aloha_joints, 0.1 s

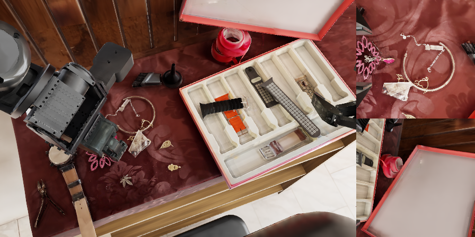R joints 27 -9 -44 -159 -27 62 36, 360 -325 112, 92 29 -27, 29 -96 -2, 107. L joints -99 34 -101 -93 150 75 53, 402 102 37, 5 -4 -100, -73 -68 -1, 68. Camera 160 37 621, 38 -14 -91, -34 -94 0
[-1.731, 0.588, -1.764, -1.626, 2.622, 1.314, 0.925, 0.63, 0.470, -0.160, -0.777, -2.782, -0.465, 1.087, 0.633, 1.00]

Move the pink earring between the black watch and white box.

[-1.761, 0.570, -1.807, -1.609, 2.626, 1.331, 0.890, 0.80, 0.470, -0.160, -0.777, -2.782, -0.465, 1.087, 0.633, 1.00]
